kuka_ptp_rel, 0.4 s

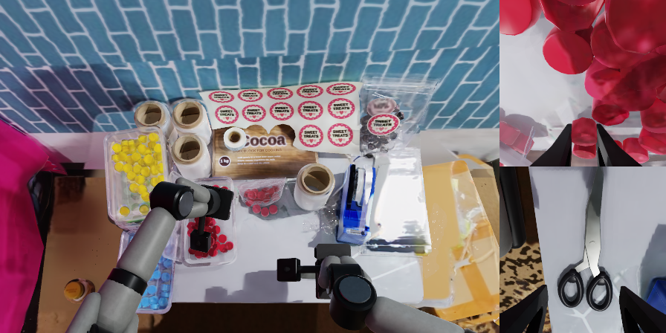R joints -51 48 -73 -119 -10 61 -59, 375 -126 76, 0 0 -100, 100 -1 0, 53. L joints -38 17 -35 -63 -121 -60 -11, 555 110 18, 27 -20 -94, 25 96 -14, 18. Camera 280 5 978, 35 4 -93, 0 -100 -4

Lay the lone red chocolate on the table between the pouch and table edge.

R: GRIP(54.0)
L: PTP_REL {A1 -0.15, A2 -0.44, A3 0.22, A4 0.45, A5 -0.63, A6 -0.15, A7 0.28}
L: GRIP(10.7)
